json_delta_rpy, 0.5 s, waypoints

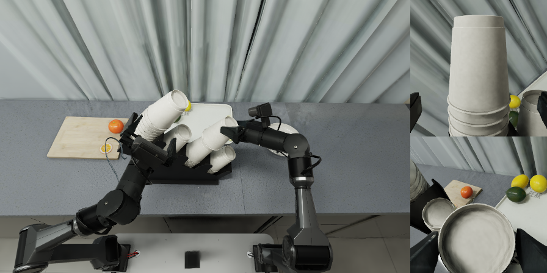R 332 -120 329, 54 76 -37, 63 -65 -42, 64. L 259 96 401, 98 -21 -5, -19 -75 -63, 103. Camera -82 -27 883, 56 -2 -83, 1 -100 3

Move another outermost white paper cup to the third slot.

{"right": {"position": {"x": 2.2, "y": 48.7, "z": -72.4}, "rotation": {"roll": 0.3, "pitch": -0.6, "yaw": 0.1}, "grip": 0.51}, "left": {"position": {"x": 65.0, "y": -16.0, "z": -2.2}, "rotation": {"roll": 0.0, "pitch": 0.2, "yaw": -0.3}, "grip": 0.98}}
